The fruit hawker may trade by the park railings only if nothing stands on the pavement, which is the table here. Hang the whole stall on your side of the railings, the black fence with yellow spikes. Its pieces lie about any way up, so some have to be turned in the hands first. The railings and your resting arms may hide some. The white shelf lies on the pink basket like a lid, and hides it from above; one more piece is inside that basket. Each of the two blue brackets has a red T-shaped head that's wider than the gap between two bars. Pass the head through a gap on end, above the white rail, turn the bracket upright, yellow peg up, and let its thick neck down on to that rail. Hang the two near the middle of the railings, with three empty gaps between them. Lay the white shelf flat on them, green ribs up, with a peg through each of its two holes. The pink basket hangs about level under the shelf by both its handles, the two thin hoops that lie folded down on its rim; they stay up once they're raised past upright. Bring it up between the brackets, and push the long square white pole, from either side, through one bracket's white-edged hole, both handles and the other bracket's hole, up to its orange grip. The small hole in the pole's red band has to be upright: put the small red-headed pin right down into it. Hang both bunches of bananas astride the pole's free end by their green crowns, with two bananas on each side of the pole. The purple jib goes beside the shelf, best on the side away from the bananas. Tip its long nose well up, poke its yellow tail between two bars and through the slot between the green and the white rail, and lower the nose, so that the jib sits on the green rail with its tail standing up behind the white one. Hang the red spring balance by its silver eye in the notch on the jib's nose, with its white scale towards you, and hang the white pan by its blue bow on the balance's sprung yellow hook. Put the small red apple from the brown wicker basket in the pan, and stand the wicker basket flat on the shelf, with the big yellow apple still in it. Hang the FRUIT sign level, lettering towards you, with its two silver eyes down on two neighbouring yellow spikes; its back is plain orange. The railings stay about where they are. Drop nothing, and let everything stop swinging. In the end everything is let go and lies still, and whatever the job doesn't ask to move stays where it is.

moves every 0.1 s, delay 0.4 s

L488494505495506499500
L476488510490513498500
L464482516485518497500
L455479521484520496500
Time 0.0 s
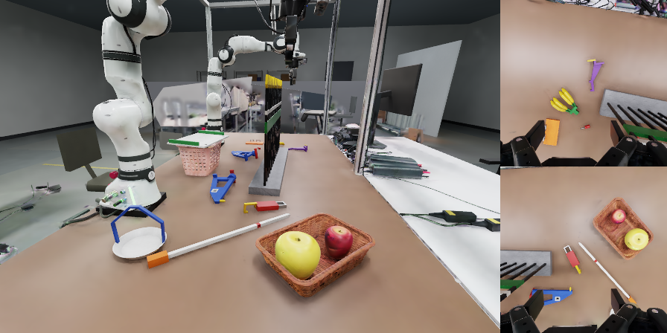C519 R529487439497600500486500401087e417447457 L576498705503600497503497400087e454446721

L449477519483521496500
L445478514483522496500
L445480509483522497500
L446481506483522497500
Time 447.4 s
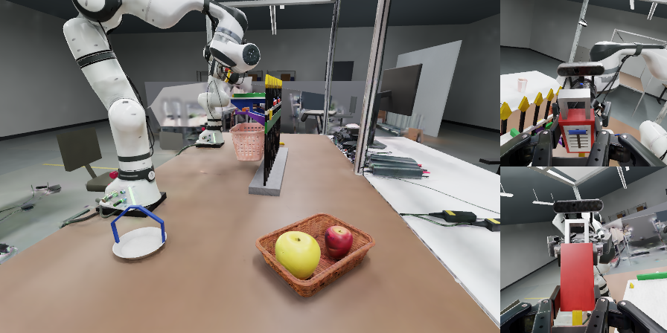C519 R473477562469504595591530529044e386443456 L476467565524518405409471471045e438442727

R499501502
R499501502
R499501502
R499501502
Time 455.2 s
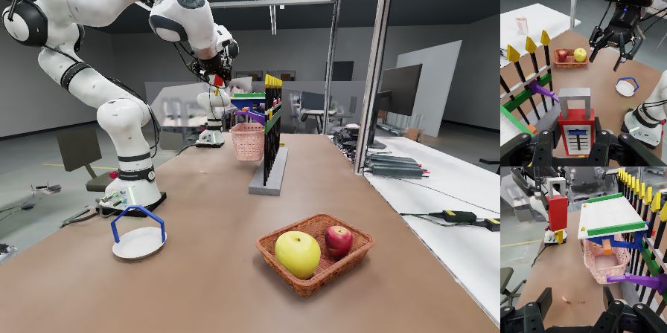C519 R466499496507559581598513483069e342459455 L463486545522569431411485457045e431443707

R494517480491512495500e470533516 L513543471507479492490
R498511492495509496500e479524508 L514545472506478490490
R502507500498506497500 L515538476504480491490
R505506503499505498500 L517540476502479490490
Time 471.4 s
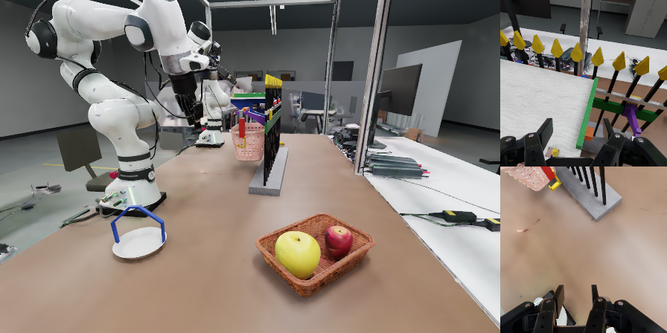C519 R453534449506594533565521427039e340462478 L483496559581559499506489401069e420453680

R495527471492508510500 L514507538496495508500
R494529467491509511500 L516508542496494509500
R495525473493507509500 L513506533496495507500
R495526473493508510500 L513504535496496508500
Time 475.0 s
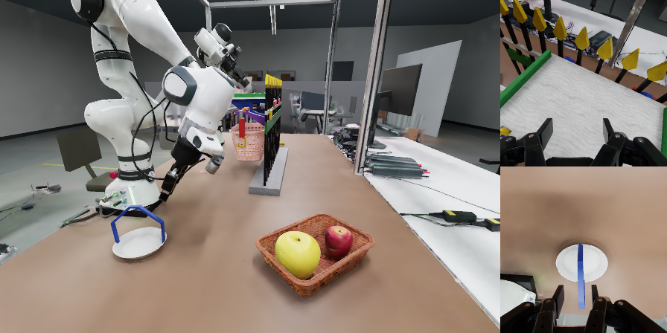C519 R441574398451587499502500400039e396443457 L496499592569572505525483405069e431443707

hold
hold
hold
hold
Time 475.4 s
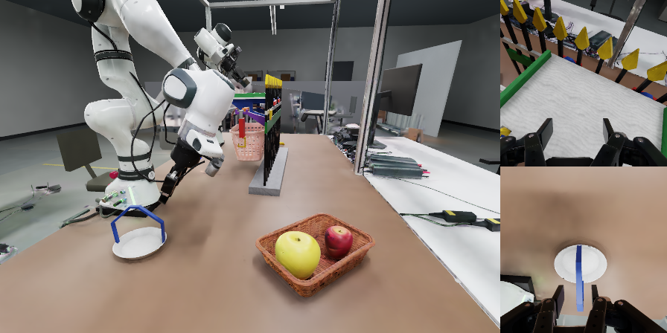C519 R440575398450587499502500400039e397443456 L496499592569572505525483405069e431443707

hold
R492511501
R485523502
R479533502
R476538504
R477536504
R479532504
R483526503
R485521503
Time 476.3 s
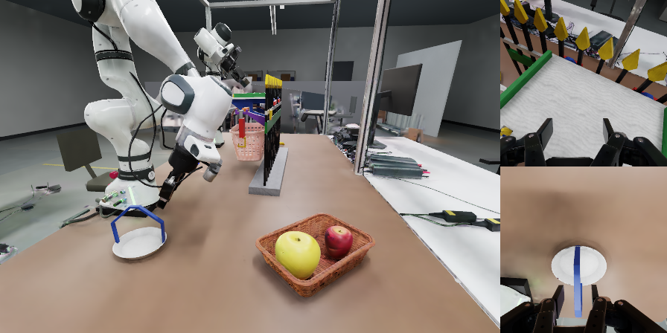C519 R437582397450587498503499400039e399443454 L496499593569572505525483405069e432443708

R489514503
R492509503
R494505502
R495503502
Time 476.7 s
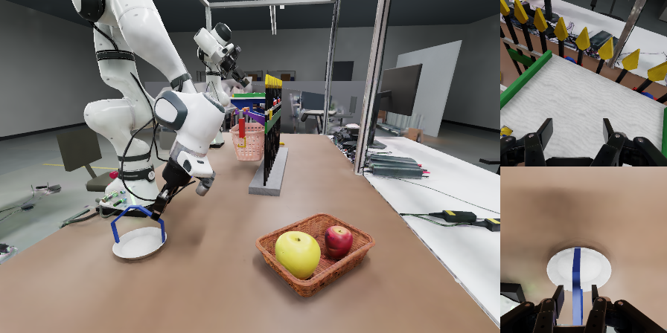C519 R433589397450587499503500400039e401444451 L495499593569572505525483405069e432443708

R495503502500500500461
R495503502500500500460
R496502502500500500464
R497502502500501500474
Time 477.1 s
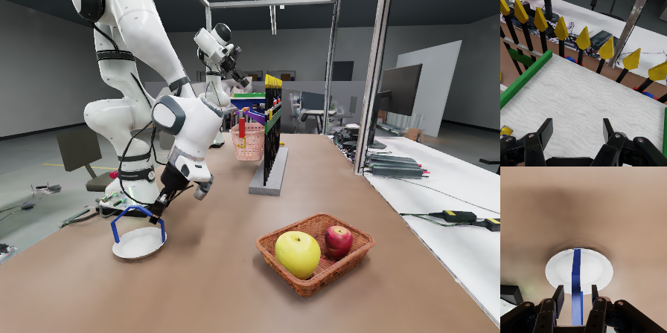C519 R432591397450587499503500400039e402444450 L495499593569573505525483405069e432443708

R499501502500500500485
R499500502500500500488
R499500502500500500488
R499500502500500500488
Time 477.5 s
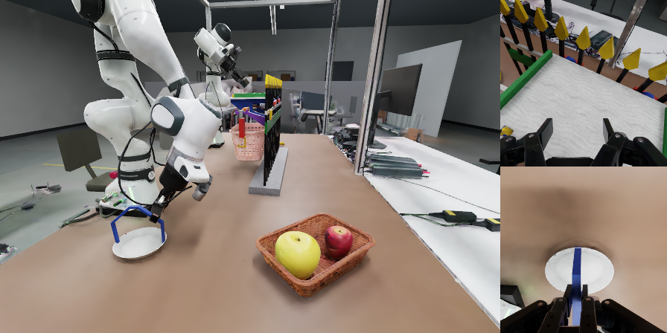C519 R431592398450587499502500400012e402444450 L495499593569573505525483405069e432443708

hold
hold
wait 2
R501494501
R502488501
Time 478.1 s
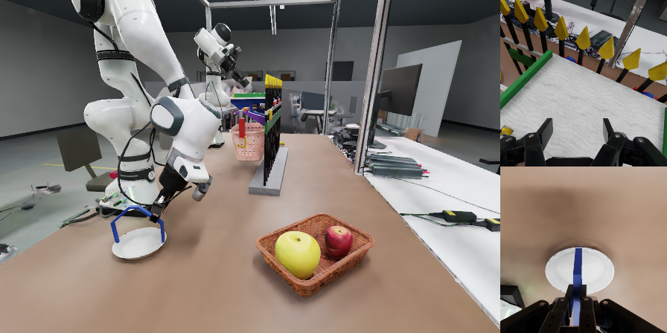C519 R431592398450587499502500400012e402444450 L495499593569573505525483405069e432443708

R503474500
R505461500
R505448500
R507439501
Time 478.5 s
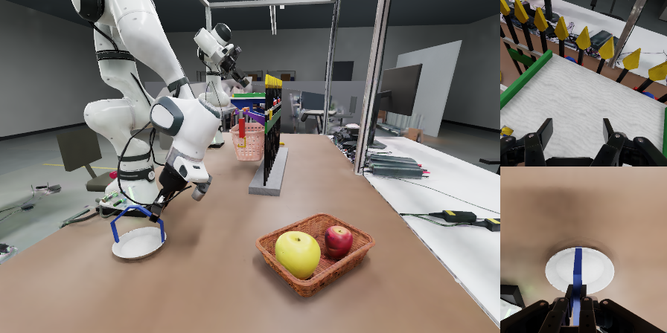C519 R430592398450587499502500400012e401444451 L495499593569573505525483405069e432443708

R507450501
R506464501
R504478502503499501490
R503487503504500502490
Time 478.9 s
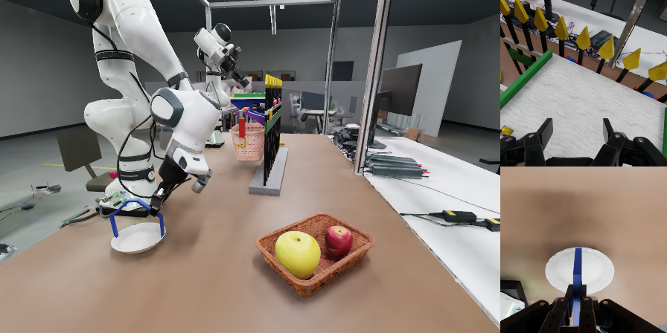C519 R431585398450587497502498400012e398443455 L495499593569573505525483405069e432443708

R503491502503500502490
R503494500
R502497499
hold
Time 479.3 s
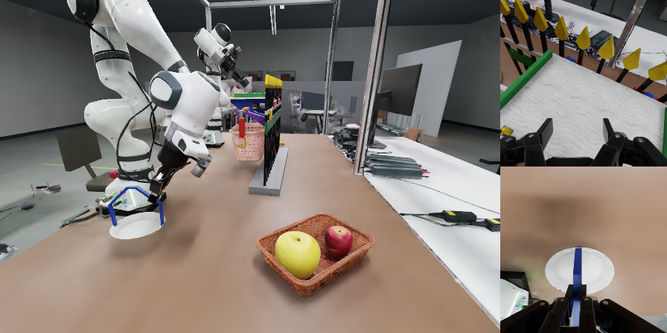C519 R432576398451587497502498400012e392443461 L495499593569573505525483405069e432443708

hold
R499503499
R499502499
R499502499
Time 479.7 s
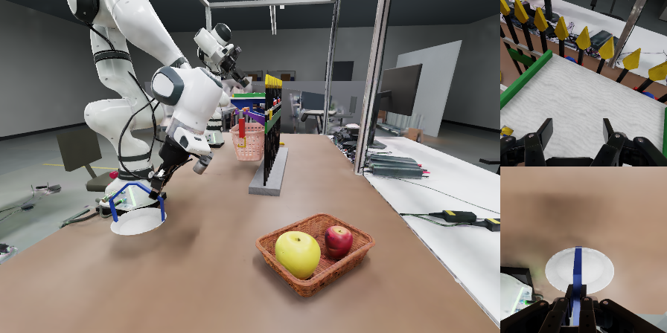C519 R433574398450587498502499400012e392443461 L495499593569573505525483405069e432443708

hold
hold
hold
hold
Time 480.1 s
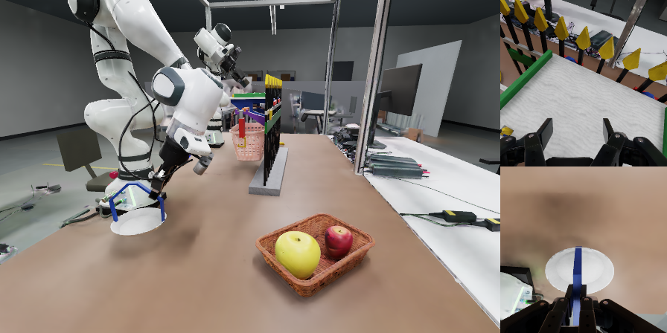C519 R433574398450586499502500400012e392443460 L495499593569573505525483405069e432443708

hold
R507495508500505500490 L486499496497503503500
R513489517500510500490 L471498492493505506500
R518484525500515500490 L458497490490508509500
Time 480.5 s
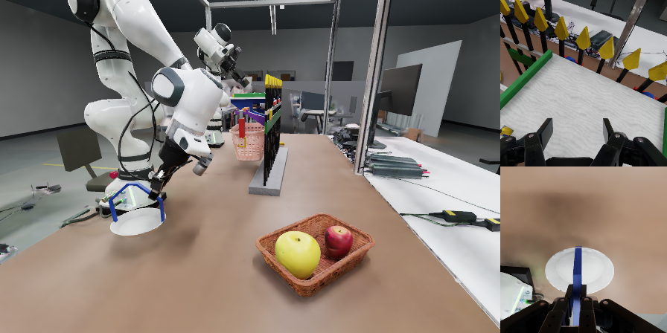C519 R432574398449586499502500400012e392443460 L495499593569573505525483405069e432443708

R520481530499517500490 L452500487488508511500
R520480532499518501490 L451504485487508513500
R518481533499518501490 L454507483487507513500
R517482533498518501490 L458513479487506513500
R516482534498519501490 L461517475486505512500
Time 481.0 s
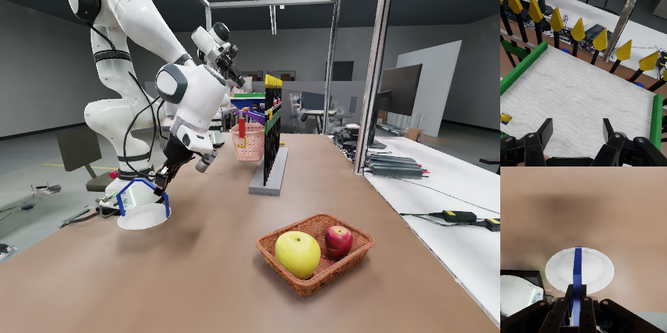C519 R437571403450587506491501400012e393443461 L487498589565576496520477405069e432442711

R516483535498519501490 L462520472486504512500
R515484535498519501490 L465524470487504512500
R514485536498518501490 L468526469487503512500
R513486536498518501490 L471527467487502511500
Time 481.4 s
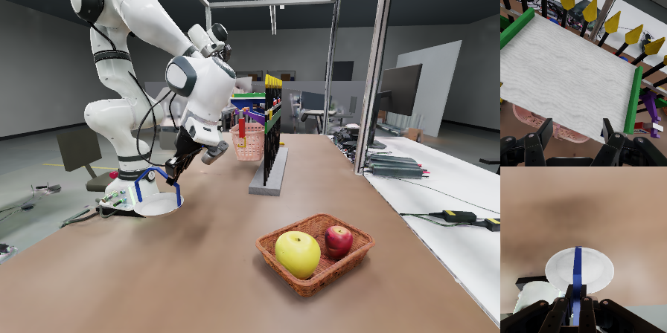C519 R442568411452586513476502403012e393443462 L476499583557580482517467407069e433442715

R508489527498513501490 L481522476491501508500
R508490527498514501490 L483525474491501508500
R508491530499515501490 L484527471490501508500
R510490535499517501490 L482531466488500509500
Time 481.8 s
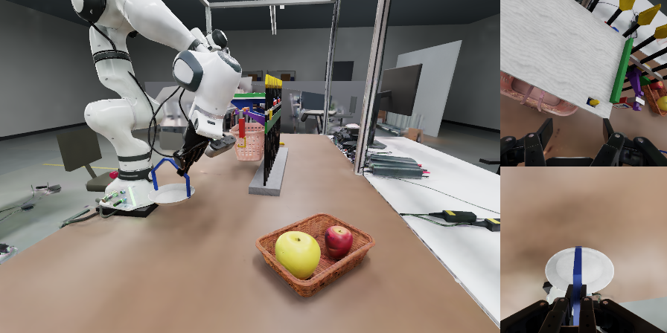C519 R448564423455586523457501410012e392443463 L464506573546582466517454413069e433442715

R506492528499513501490 L488526474491500507500
R506493529498514501490 L489528473491500506500
R506494532498515501490 L490530471490499506500
R507495538498517501490 L489533467488499507500
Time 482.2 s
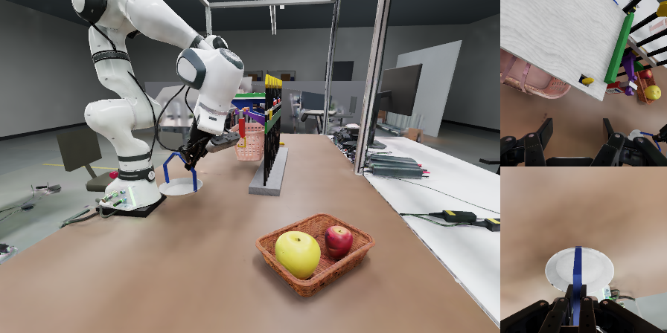C519 R452562431458586529445502416012e391443465 L459512565539581456520446418069e432442712

R502497530498513501490 L494527474491499504500
R500499532498514501490e481501508 L497530473491499503500
R501501535498516501490 L498531471490500503500
R503502540498518501490 L497534469488500504500
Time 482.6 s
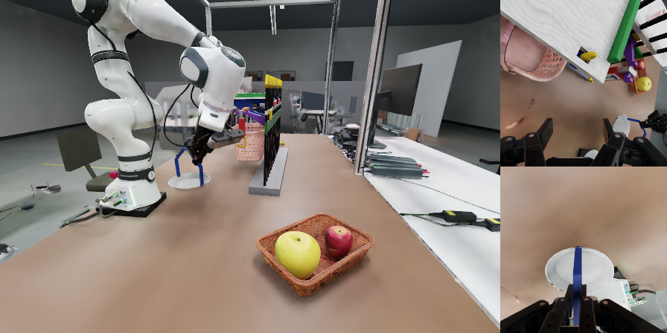C519 R456561439463586534434502425012e390443466 L454520557533578447524439425069e431443707

R505504544498520500490 L501527476491500502500
R506506545497521500490 L504518484495499500500
R505508541497520499490 L505507490
R505510541496520499490 L506499492
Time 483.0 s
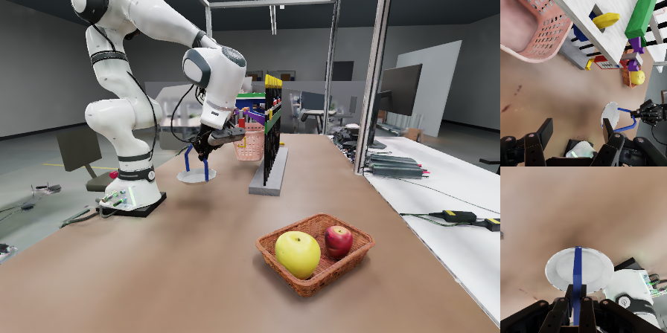C519 R459560447465586539426501432012e388443468 L451528551529574440528433431069e429444701

R505511542496521499490 L507496493
R504511540496520499490 L507496493
R504512541496520499490 L506497493
R505513541496521500490 L503498494
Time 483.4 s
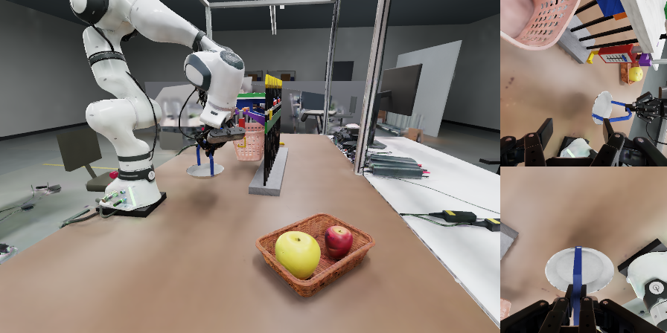C519 R462561462473585546414501448012e384443471 L450534548527572436530431435069e427446695

R504513538496520500490 L500500495
R504513539496520500490 L499502497
R505514540496521499490 L499502498
R504513537496521499490
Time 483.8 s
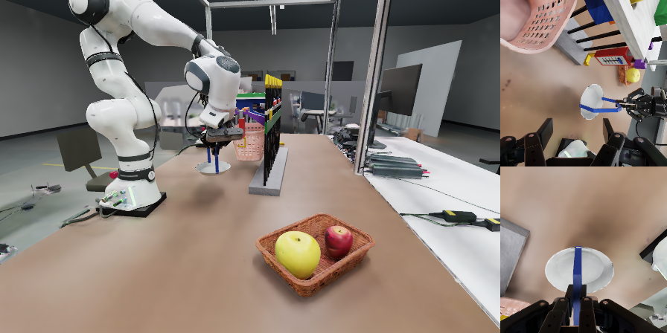C519 R465562474480585549407500462012e381444473 L452533547528571435529430435069e427446695

R504514537496521500490e475506504
R504513535497521500490e477505502 L501499502
R504512533497520500490 L501499502
R502510521497516500490 L500499502
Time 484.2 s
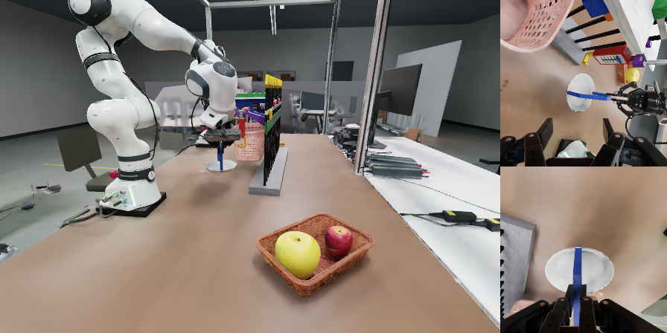C519 R469566489490585552402500481012e376445476 L451534546529571435528429435069e427447693

R501509516497514500490 L500499502
R501508512497513499490 L500499502
R502508511497512499490 L500499502
R500508510497511500490 L500499502
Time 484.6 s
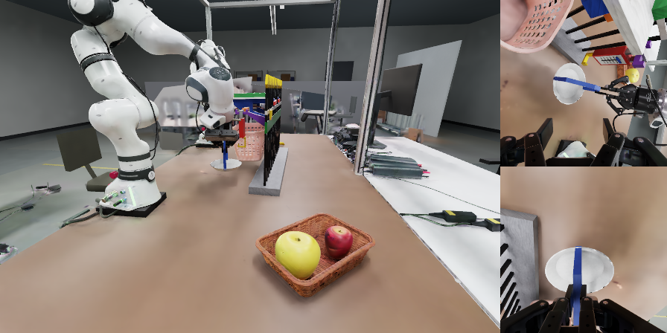C519 R471568500497585552400499496012e374446477 L452534546529571435529429435069e426447693

R500507507497510500490 L500499502
R500507505498509500490 L500499502
R500507503498509499490 L500499502
R500507502498509500490
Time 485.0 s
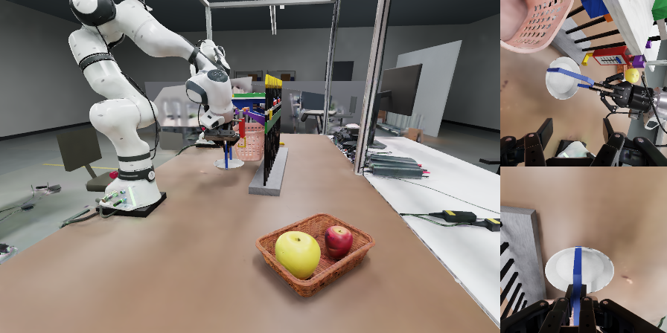C519 R473569507502586552400499505012e372446477 L452534546529571435529429435069e426447693

R499507502498508500490
R499507501498507500490 L500501502
R499506499498506500490 L500501502
R498506496498505500490 L500502502
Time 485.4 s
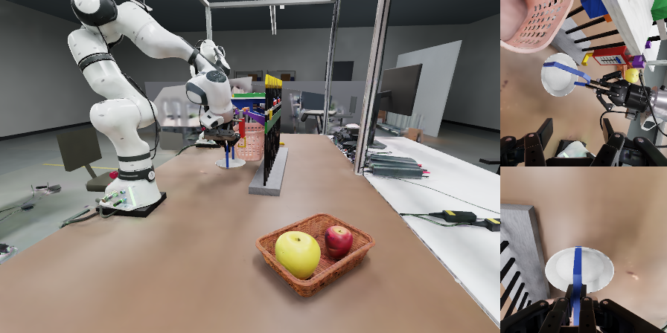C519 R474570510505586552401499511012e372446478 L452533546529571435529429435069e427447693

R498506495498505500490 L500502502
R498506494498505500490 L500502502
R498506494498505500490 L500502502
R497505495498503500490 L500501502
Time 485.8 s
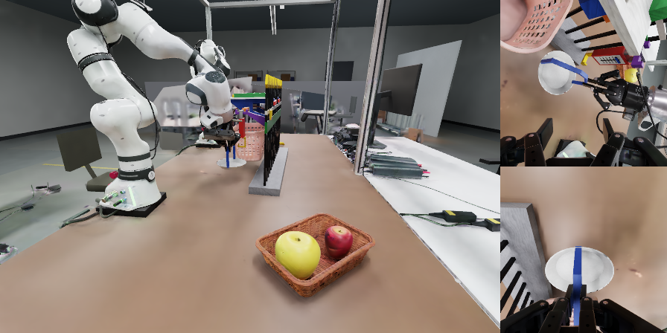C519 R474570512506586551401499513012e372446478 L452533546529571435529429436069e427447693

R498503497
R499500498
R500499499
R500498499
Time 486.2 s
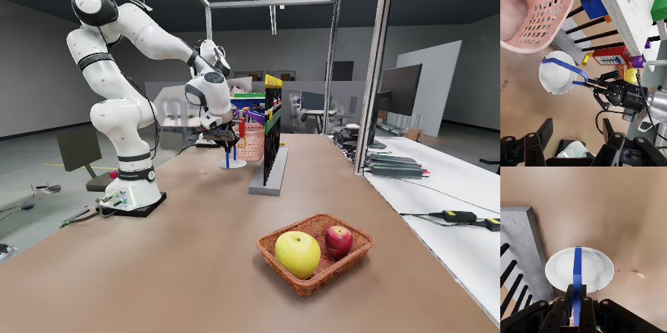C519 R474571511507586550401499516012e371447478 L452533546529571435529429435069e427447693

R500498499
R500498499
hold
hold
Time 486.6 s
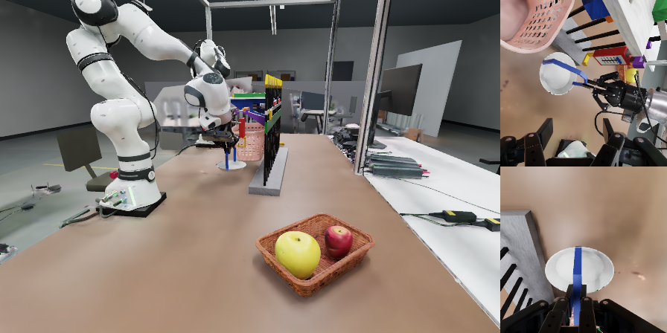C519 R473572511508587549401499517012e371447477 L452533546529571435529429435069e427447694

hold
hold
hold
hold
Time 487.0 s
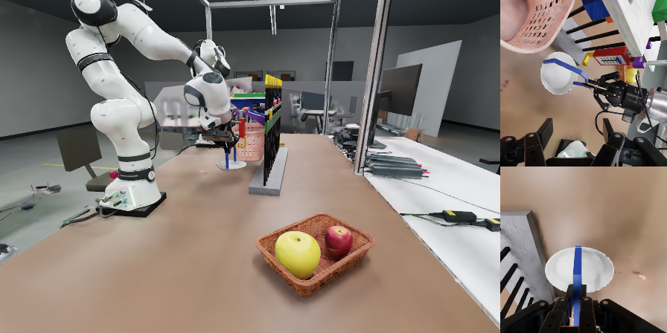C519 R474571511508587549401500517012e371447477 L452533546529571435529429435069e427446694

R505500499
R511500498
R517501497501499501490
R522501496
R525502495
R527503495501498501490
R527503495
R527504495
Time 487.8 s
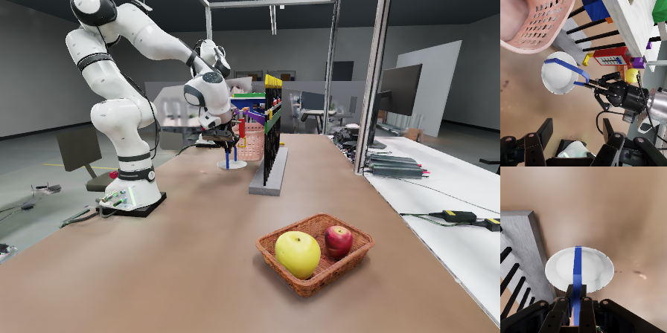C519 R475571510509586550402500518012e372446477 L452533547529571436529429435069e427446694

R527504495
R526505496
R522508497
R519511497
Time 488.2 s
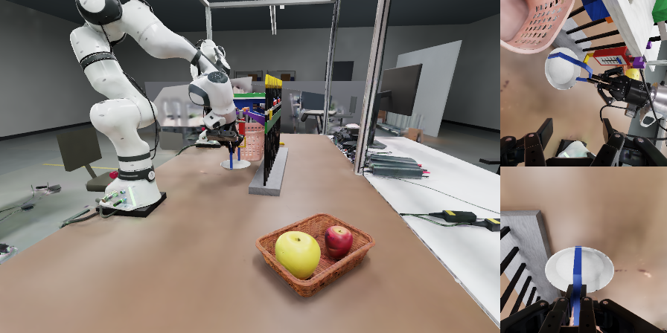C519 R479571509508586550402499518012e377445476 L452533547529571436529429435069e427446694

R515513498
R512514498
R511511498
R510511499
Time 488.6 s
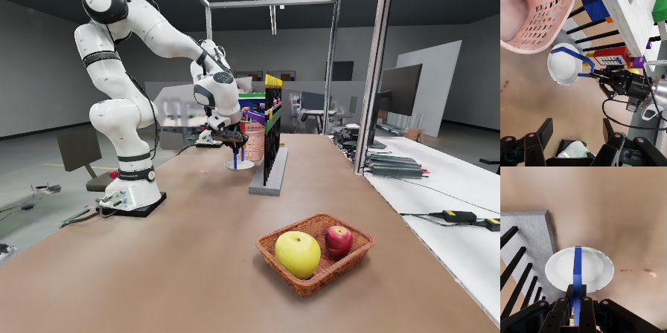C519 R484571509508586551402499518012e383444475 L452533547529571436529429435069e427446694

R510511499
R510509499
R509511500
R509512500
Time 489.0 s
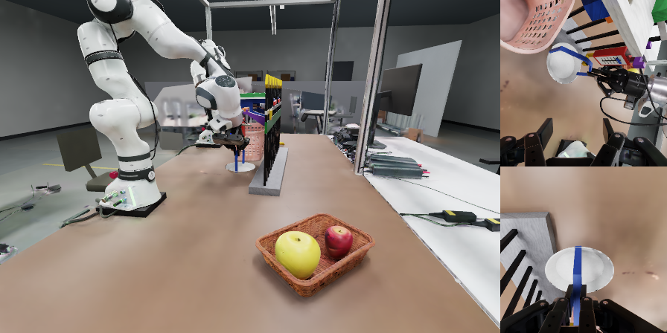C519 R485574508508586550402498518012e387444474 L452533547529571436529429435069e427446694

R509511501
R509509501
R509507502
R508506502
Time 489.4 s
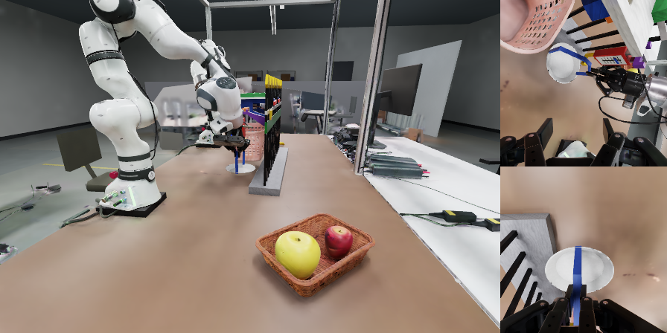C519 R485576508507586550402498518012e389443473 L452533547529571436529429435069e427446694

R508505501
R508505501
R507504501
R505504501
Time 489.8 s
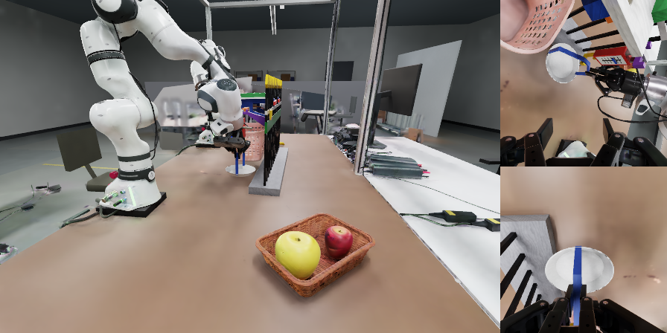C519 R485577508507586550402498517012e391443473 L452533547529571436529429435069e427446694

R503502501
hold
hold
hold
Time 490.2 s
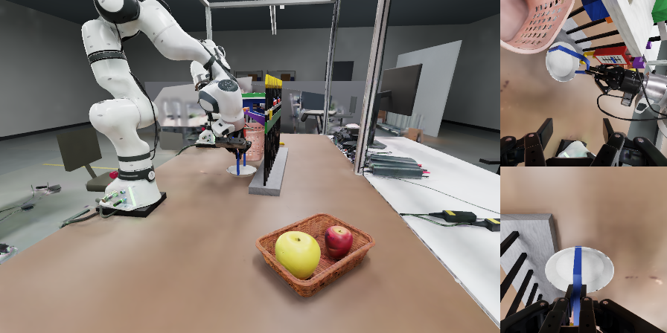C519 R487578508507586550401499516012e393443472 L452533547529571436529429435069e427446694

hold
hold
hold
hold
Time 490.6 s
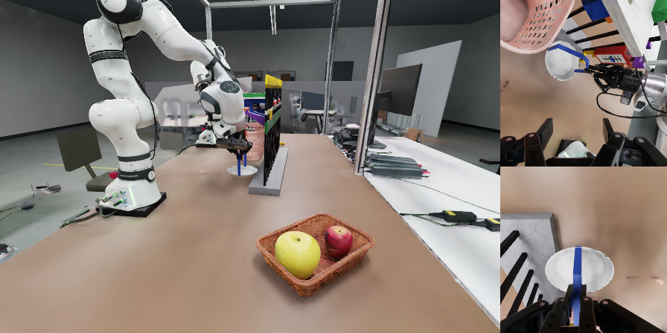C519 R487578508507586551401498516012e395443472 L452533547529571436529429435069e427446694

hold
hold
hold
R499499499500500500528
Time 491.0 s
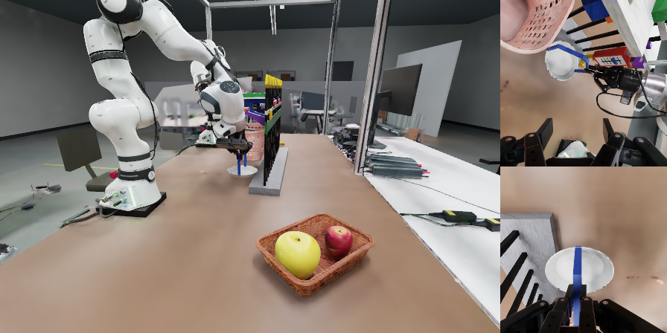C519 R487578508507586551401498516012e395443472 L452533547529571436529429435069e427446694

R499499499500500500528
R499499499500500500527
R498500499500500500518
R498500499500500500508
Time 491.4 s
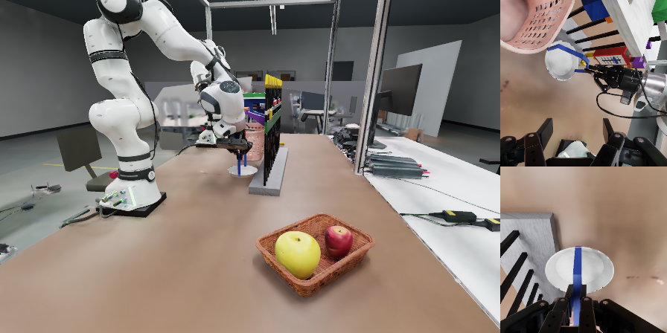C519 R487578508507586551401499516012e395443472 L452533547529571436529429435069e427446694

R498501499
R498501500
R498501500
hold
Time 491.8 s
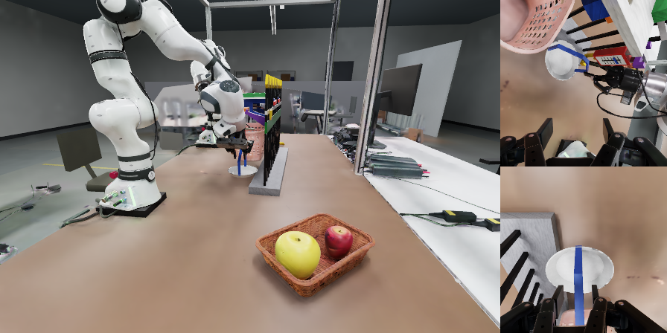C519 R488578508507586551401499516040e394443472 L452533547529571436529429435069e427446694

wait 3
R499494497
R499489494
R497478488
R495469483
R493461476
R492456472
R491468478
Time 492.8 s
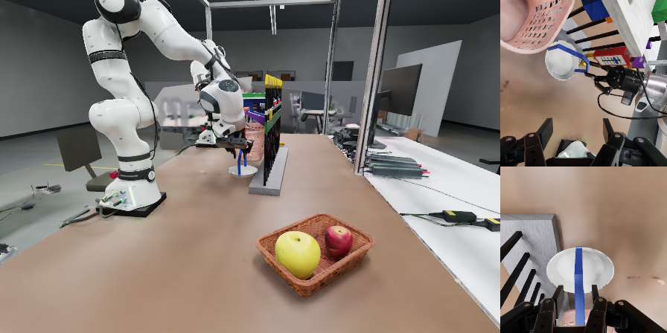C519 R488576507508586551401500517040e391443473 L452533547529571436529429435069e427446694

R492481486498501502500
R492493492498500503500
R493500495498500504500
R494502495499500504500
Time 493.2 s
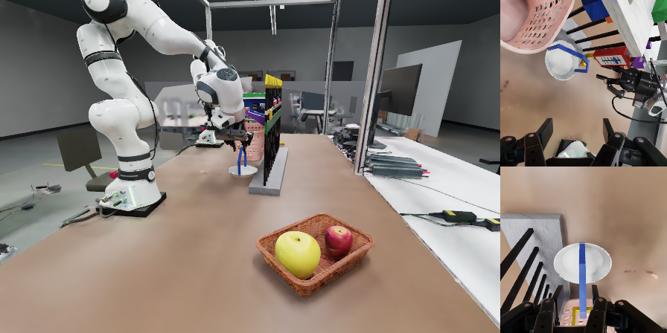C519 R488566502509585552401501516040e384444474 L452533547529571436529429435069e427446694

R496502496499500504500
R497501497499500503500
R499500498
hold
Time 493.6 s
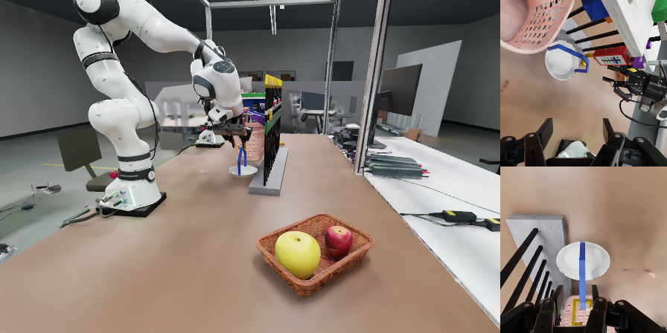C519 R487563500510585551401502516040e378445476 L452533546529571436529429435069e427446694

R502499501
R503498501
R503498501
R503498501
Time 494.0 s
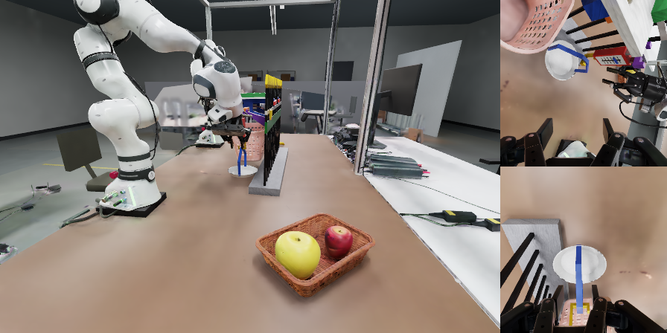C519 R485563499507586550401499516040e378445476 L452533546529571436529429435069e427446694

R502499501
hold
hold
hold
hold
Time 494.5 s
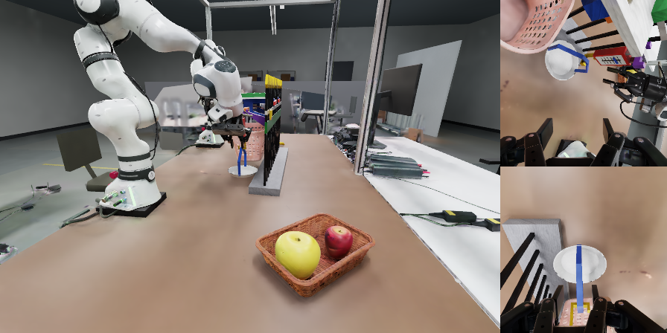C519 R486563499507586550401499516040e379445476 L452533546529571436529429435069e427446694

R506504486496498500500 L501491510501499501500
R512506472491496499500 L502482521502498502500
R517507461487495498500 L503473531503497503500
R516506470489496498500 L501477530503498503500
R520507469489496498500 L502478536503498504500
R522508467487496497500 L503481540503498504500
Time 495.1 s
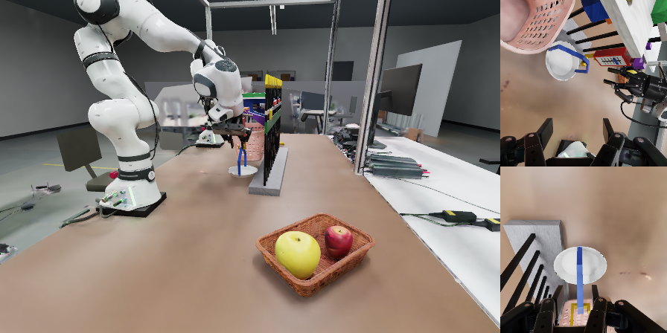C519 R486563496506588547401500514040e380445476 L452532547529571437530430435069e427446696

R526509461485495496500 L505481544504498504500
R522508470489496496500 L502486537503499504500
R524508470489496497500 L504486538503499504500
R526508468488495496500 L506487539503499504500
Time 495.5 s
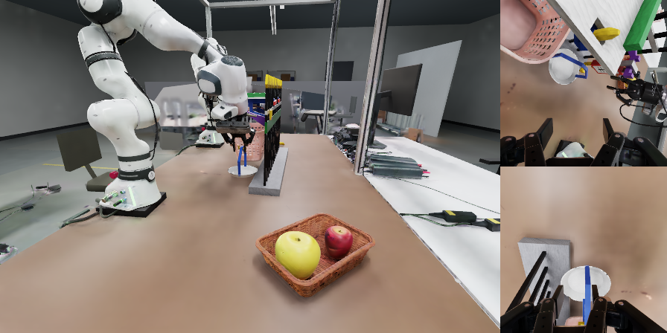C519 R490564485504593537400501509040e384444475 L454523554531573439533432435069e431444705

R529508463486494496500 L509486542503498505500
R524507473489495496500 L506489534502499504500
R526507473490495497540 L509489536502499504500
R528508471489495496540 L512489537502499504500
